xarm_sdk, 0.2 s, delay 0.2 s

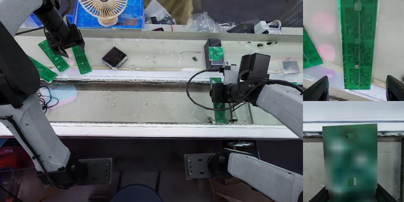R 260 -278 133, 34 0 -94, -4 -100 -2, 46. L 433 271 176, 0 0 -100, 39 -92 0, 61. Camera 57 5 682, 31 -4 -95, -4 -100 3
right.set_servo_cartesian([259.6, -277.9, 132.8, -179.0, -20.1, -2.9])
right.set_gripper_position(396)
left.set_servo_cartesian([432.6, 271.0, 176.3, -179.9, -0.3, 22.8])
left.set_gripper_position(527)

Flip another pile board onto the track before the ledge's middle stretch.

right.set_servo_cartesian([252.6, -278.9, 127.3, -179.0, -18.9, -3.3])
right.set_gripper_position(295)
left.set_servo_cartesian([432.9, 271.0, 176.6, -179.9, -0.4, 22.8])
left.set_gripper_position(533)
